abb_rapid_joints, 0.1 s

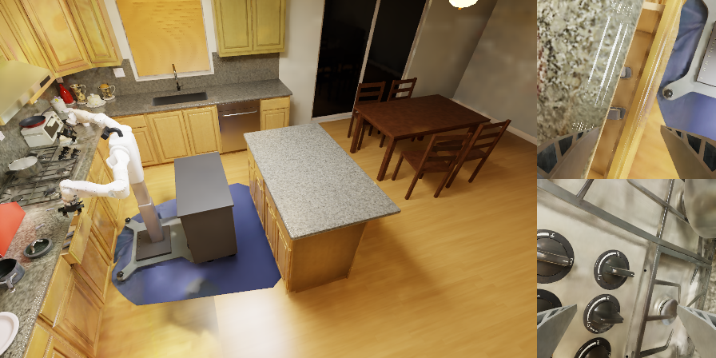R joints 15 -38 -30 -25 24 -48 55, 610 -524 142, 56 21 -80, 77 22 59, 85. L joints 127 -15 -133 -112 -1 29 -79, 363 395 39, 29 -14 -95, -91 -34 -23, 51. Camera -608 2021 1444, -22 -74 -64, -96 28 0
T_ROB_R: MoveAbsJ [15.0,-38.0,-29.8,-24.6,23.6,-47.7,55.3], vmax, fine, tool0;
T_ROB_R: g_MoveTo 84.8;
T_ROB_L: MoveAbsJ [127.2,-15.0,-132.9,-112.1,-0.6,28.6,-79.3], vmax, fine, tool0;
T_ROB_L: g_MoveTo 50.6;

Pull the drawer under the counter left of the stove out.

T_ROB_L: MoveAbsJ [129.0,-12.6,-130.3,-112.9,2.1,23.9,-77.5], vmax, fine, tool0;
T_ROB_L: g_MoveTo 46.6;
